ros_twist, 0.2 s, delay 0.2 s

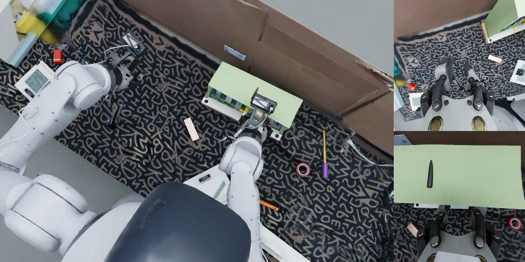R 498 -21 127, 76 9 -64, 11 -99 0, 44. L 398 346 218, 60 -16 -79, -26 -97 0, 21. Camera 185 14 1272, 14 9 -99, 53 -85 0

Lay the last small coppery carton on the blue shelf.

right_twist: {linear: {x: -0.079, y: -0.006, z: 0.063}, angular: {x: 0.00, y: 0.00, z: 0.00}}
right_gripper: {position: 0.045}
left_twist: {linear: {x: 0.000, y: 0.000, z: 0.000}, angular: {x: 0.00, y: 0.00, z: 0.00}}
left_gripper: {position: 0.022}
